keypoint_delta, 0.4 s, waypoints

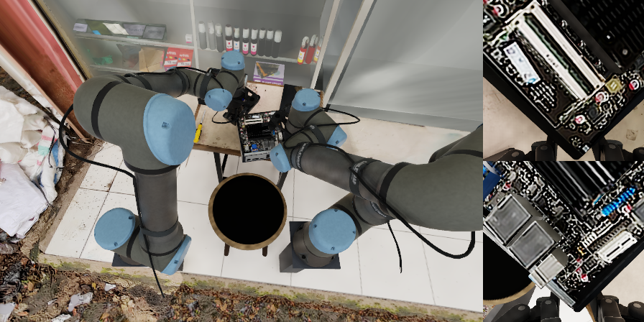R 186 898 514, -3 100 2, 59 0 81, 33. L -14 899 669, 4 100 -3, -58 0 -81, 36. Camera 968, 1 89 47, 100 -1 0

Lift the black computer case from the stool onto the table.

R497501507509499519488499482 L512501522513501517492501478
